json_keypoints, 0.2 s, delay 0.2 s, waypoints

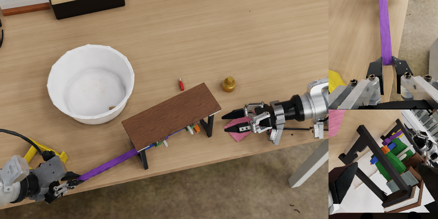R 563 -178 70, 11 97 -22, -72 23 66, 79. L 520 211 37, 17 -63 -76, -97 -26 0, 14. Camera 181 80 1010, 44 -11 -89, -24 -97 0
{"right": {"points": [549.9, -294.1, 96.1, 598.5, -189.0, 37.5, 527.7, -166.4, 102.8]}, "left": {"points": [500.0, 286.6, 127.6, 503.7, 206.6, 36.6, 536.3, 215.2, 36.6]}}

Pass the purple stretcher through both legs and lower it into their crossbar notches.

{"right": {"points": [549.8, -294.0, 95.4, 598.8, -188.9, 36.6, 527.1, -166.1, 103.0]}, "left": {"points": [508.7, 251.0, 127.4, 518.4, 172.5, 36.6, 537.8, 177.4, 36.6]}}
